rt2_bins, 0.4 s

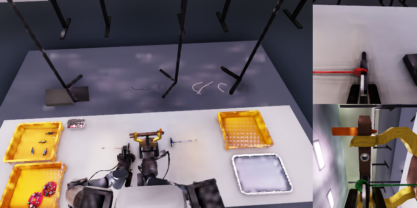R 348 14 289, 100 4 0, 0 0 -100, 17. L 395 169 13, 86 -9 -50, -8 -100 4, 8. Camera -98 -22 1317, 57 -2 -82, -5 -100 -1

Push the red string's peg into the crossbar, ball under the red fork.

0 128 128 128 128 128 128 161 128 129 129 128 129 128 255
